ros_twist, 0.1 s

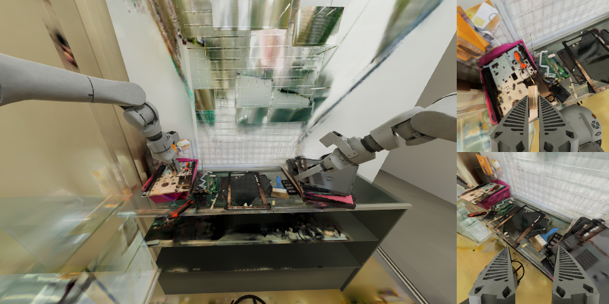R 554 -318 231, 50 40 -77, 61 -79 -1, 119. L 626 313 205, 39 -1 -92, -35 -93 -14, 24. Base. Camera 52 26 572, 91 1 -41, 0 -100 -2

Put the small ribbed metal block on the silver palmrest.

right_twist: {linear: {x: 0.000, y: 0.000, z: 0.000}, angular: {x: 0.00, y: 0.00, z: 0.00}}
right_gripper: {position: 0.119}
left_twist: {linear: {x: 0.008, y: 0.006, z: -0.013}, angular: {x: 0.03, y: -0.02, z: -0.02}}
left_gripper: {position: 0.000}
cmd_vel: {linear: {x: 0.000, y: 0.000}, angular: {z: 0.00}}
